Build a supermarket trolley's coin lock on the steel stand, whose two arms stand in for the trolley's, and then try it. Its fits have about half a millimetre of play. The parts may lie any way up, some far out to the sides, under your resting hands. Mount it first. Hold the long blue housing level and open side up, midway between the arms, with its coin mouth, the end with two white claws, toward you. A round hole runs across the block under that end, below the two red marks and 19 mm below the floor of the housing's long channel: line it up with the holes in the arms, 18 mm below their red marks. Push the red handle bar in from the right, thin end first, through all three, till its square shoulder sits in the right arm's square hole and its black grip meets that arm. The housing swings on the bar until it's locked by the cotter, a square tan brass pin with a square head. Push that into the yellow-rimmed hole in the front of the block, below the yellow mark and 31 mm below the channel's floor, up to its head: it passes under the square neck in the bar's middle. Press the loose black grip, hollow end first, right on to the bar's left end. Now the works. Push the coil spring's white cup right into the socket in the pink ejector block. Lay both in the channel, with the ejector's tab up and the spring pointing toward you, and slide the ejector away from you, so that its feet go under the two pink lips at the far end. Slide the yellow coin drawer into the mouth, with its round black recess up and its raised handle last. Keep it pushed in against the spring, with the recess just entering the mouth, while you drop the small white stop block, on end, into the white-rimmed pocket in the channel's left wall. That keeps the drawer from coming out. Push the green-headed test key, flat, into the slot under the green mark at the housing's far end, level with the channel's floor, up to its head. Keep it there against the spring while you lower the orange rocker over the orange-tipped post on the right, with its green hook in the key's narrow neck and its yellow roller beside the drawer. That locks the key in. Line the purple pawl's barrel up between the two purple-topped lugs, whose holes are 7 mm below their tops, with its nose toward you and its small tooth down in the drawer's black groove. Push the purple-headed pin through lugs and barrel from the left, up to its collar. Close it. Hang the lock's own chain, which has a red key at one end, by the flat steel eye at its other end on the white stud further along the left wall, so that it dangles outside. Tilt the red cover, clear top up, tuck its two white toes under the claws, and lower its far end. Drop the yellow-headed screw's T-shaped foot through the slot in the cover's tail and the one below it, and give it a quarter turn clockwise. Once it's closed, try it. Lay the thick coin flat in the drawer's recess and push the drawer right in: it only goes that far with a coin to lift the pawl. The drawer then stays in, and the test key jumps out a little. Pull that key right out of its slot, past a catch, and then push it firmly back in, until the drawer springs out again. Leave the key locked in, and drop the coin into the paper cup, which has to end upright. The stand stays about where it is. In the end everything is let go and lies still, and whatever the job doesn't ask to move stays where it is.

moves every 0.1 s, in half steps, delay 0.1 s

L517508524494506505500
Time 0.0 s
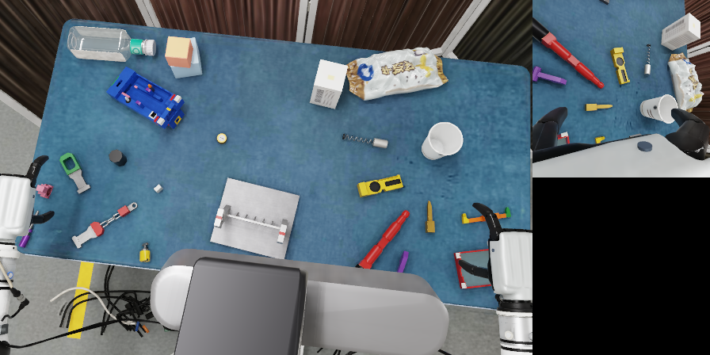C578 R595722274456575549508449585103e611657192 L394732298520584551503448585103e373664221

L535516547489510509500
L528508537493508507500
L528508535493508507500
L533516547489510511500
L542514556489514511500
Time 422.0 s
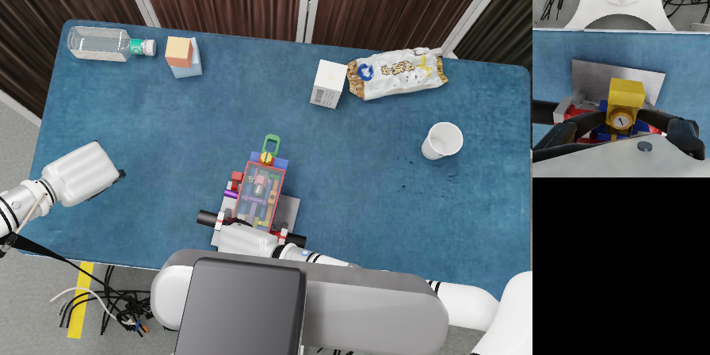C578 R491741269502599515400500509030e591666241 L426724296500600501578499562000e375678208

R498496502
R498496502
R498496502
R498496502
R498496502
R498496502
R498496502
R498496502
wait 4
R498498502500500502514
R498498502500500502512
hold
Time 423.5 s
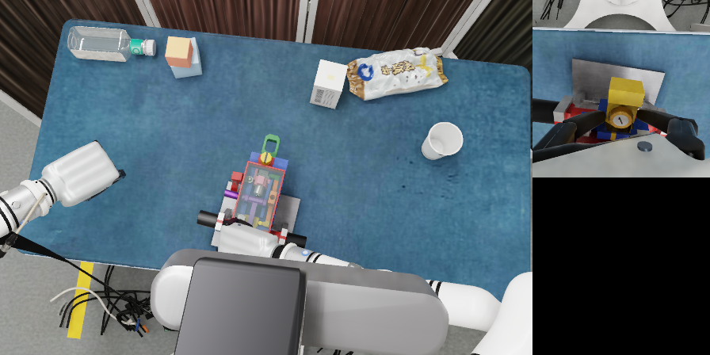C578 R490739270500599517400499509032e592666241 L426724296500600501578499562000e375678208

R505514491
R507514489
R505510491
R503508494
R504506496498500498495
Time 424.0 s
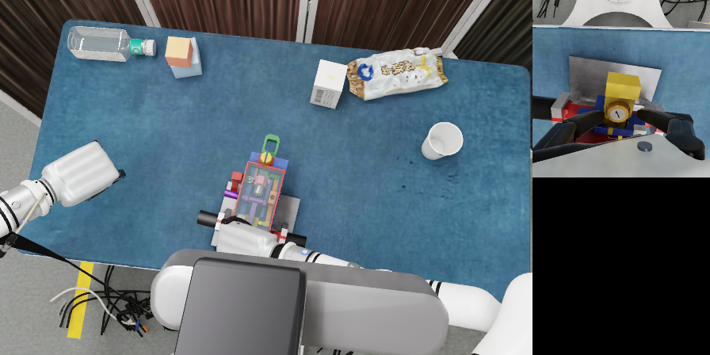C578 R490739270500599516400499509032e592666241 L426724296500600501578499562000e375678208

R504506496498500498495
R504508496498500498493
R504508496498500498493
R504508496498500498493
R503508494498500498493
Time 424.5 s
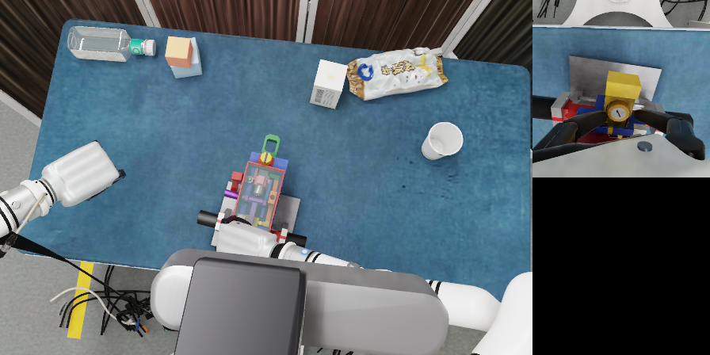C578 R490740270500599516400499509024e592666241 L426724296500600501578499562000e375678208

R501506494498500498493
R501506494498498498493
R501506494498498498495
R501506494498500500495
R501506494498500500507
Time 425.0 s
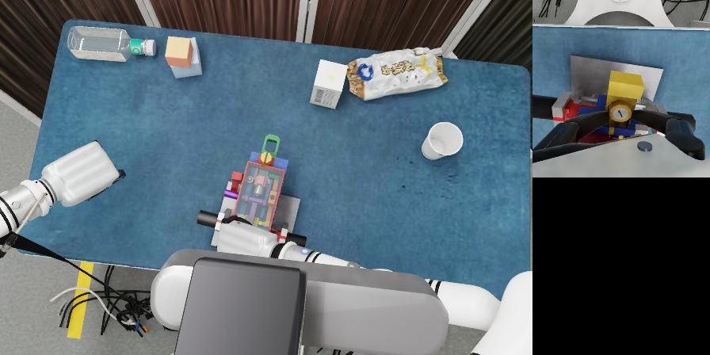C578 R491740270501599516400500509022e591665241 L426724296500600501578499562000e375678208

R501506494
R501506494
R501506494
R501506494
R501506494
R499504494
R499504494
R501504494
R501504494
R501504494
R501504494
R501504494
R501504492498500498490
R501504492
R501500492
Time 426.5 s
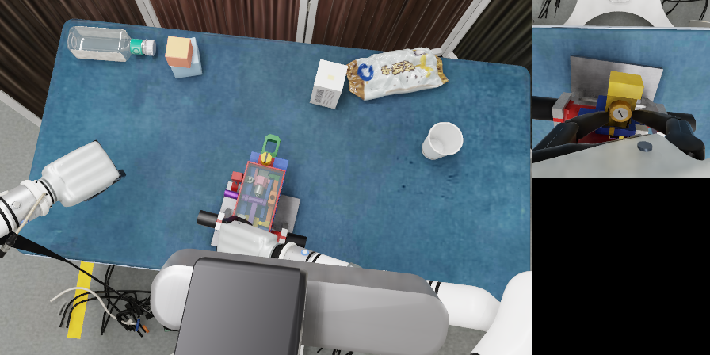C578 R491740270501599516400499510022e591665241 L426724296500600501578499562000e375678208

R501498492
R499500492
R499502492
R499502492
R499502492
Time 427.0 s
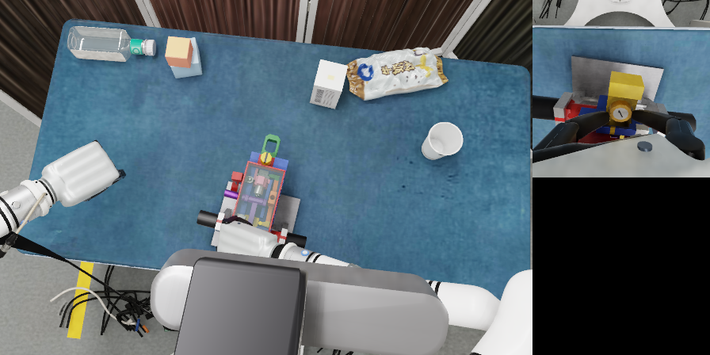C578 R491739270501599516400500510021e591664242 L426724296500600501578499562000e375678208

R499502492
R499502492
R499502492
R499502494
R499502494
R499502492
R499502492
R499502494
R499502494
R499498494498498500504
R500496496
R500490496
R499488494
R500490500
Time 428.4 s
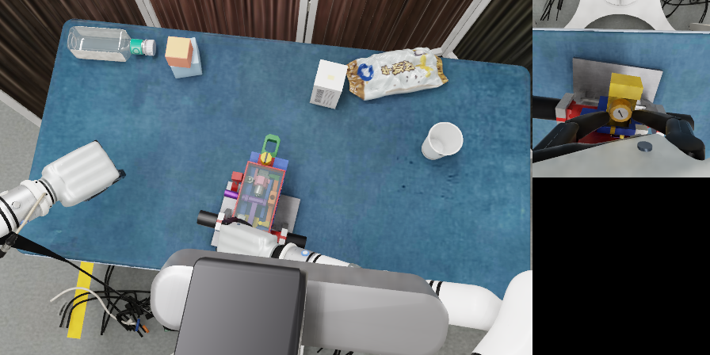C578 R490738268501599514400500508021e591663242 L426724296500600501578499562000e375678208

R503496512
R503498512
R503498512
R503498512
R503498512
R503498512
R503498512
R503498510
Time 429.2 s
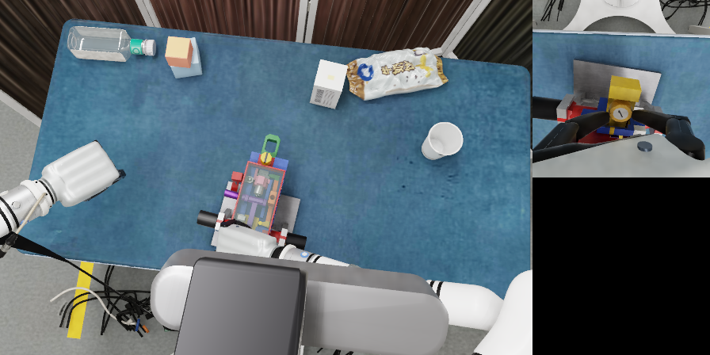C578 R490737268501599514400500508021e591662242 L426724296500600501578499562000e375678208

R501498506
hold
hold
hold
hold
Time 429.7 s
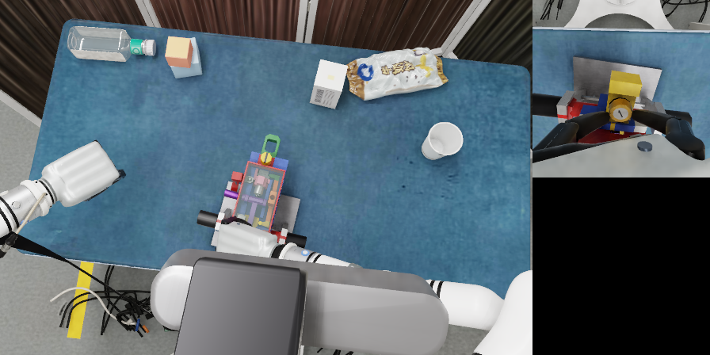C578 R491737269501599515400500509021e591661242 L426724296500600501578499562000e375678208

R506468499500502500500
R514436500500504500500
R532442517504512500500
R551466529504518498500
R562478534500520498500
R541484524500514500500
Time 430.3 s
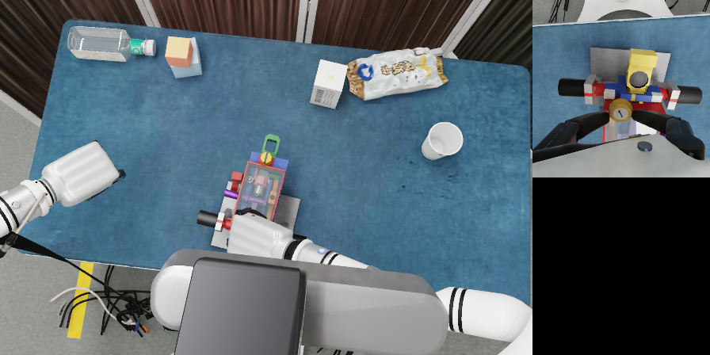C578 R500726274504599515402501521021e595649237 L426724296500600501578499562000e375678208

R541484522502514500500
R551482527502518500500
R562480536502522498500
R543486524500514498500
R543488526502514500500
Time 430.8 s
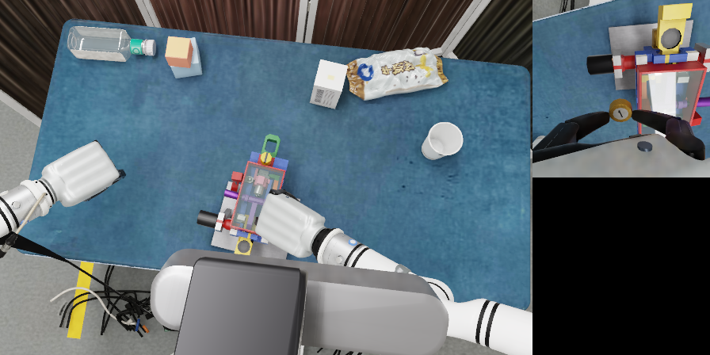C578 R512722280507599515406501534021e600644229 L426724296500600501578499562000e375678208

R554488530502518500500
R564488537502522498500
R543492526502516498500
R545496525502516500500
R555500528500520500500
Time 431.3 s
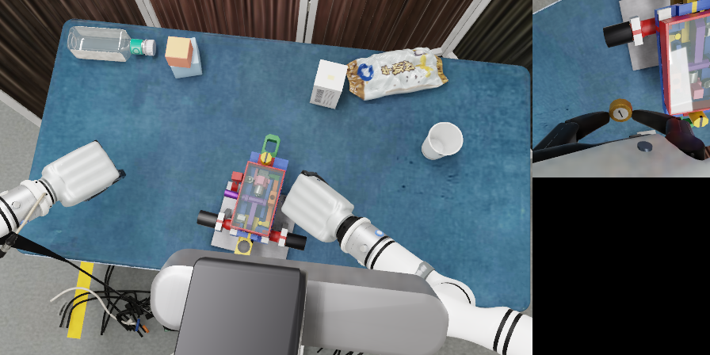C578 R524720287510598515412501548021e603641223 L426724296500600501578499562000e375678208

R568500537502522498500
R545498525502514498500
R545500525502516498500
R556500532502520500500
R569500539502524500500
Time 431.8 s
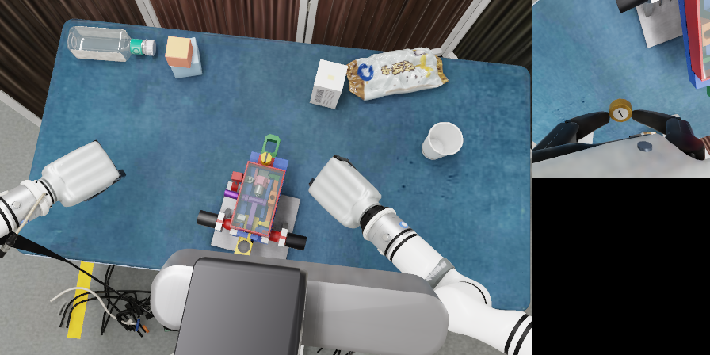C578 R538720295513598515421502562021e604640220 L426724296500600501578499562000e375678208

R547500525500516498500
R545500525500514498500
R556500530502518498500
R568500537502522498500
R547502523502516500500
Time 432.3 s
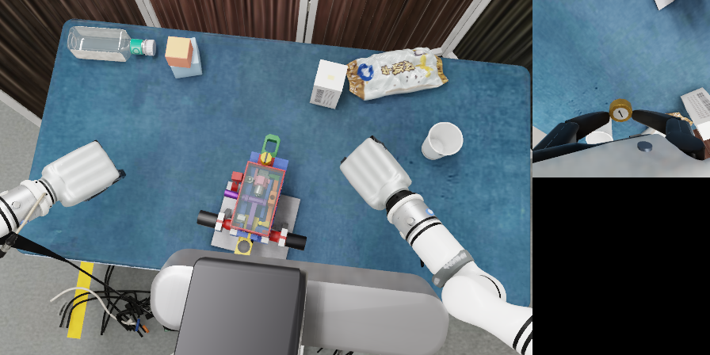C578 R552720302517598513432502574021e604639218 L426724296500600501578499562000e375678208

R547502523502516500500
R555502528500520498500
R566500537502524498500
R543498528502514498500
R545506525500514500500
